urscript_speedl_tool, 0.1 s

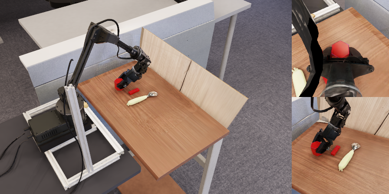R -116 766 948, -70 71 -5, -4 2 100, 36. Camera 798, -1 67 75, 100 1 0

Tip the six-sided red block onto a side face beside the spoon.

speedl(in_tool([-0.078, -0.140, -0.104, 0.69, -1.01, 1.25]), a=5)
rq_move(255)
